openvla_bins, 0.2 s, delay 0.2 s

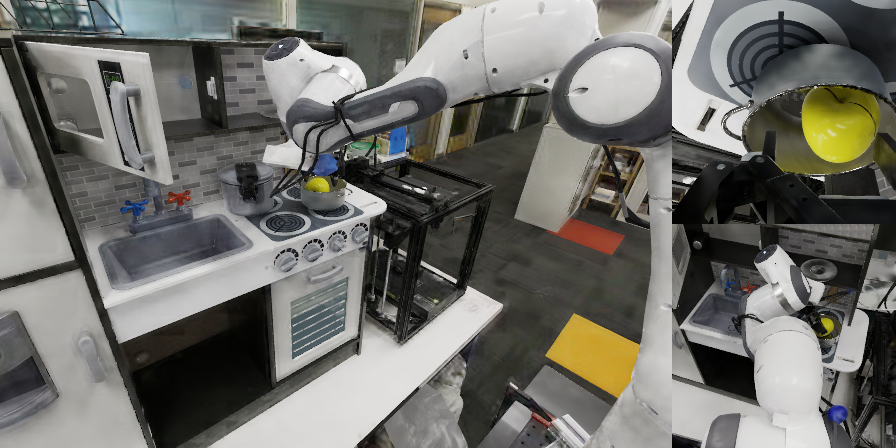R -38 -109 870, 15 55 82, -93 -19 30, 72. Camera 909, 4 -88 -48

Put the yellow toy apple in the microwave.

130 133 136 128 128 128 209
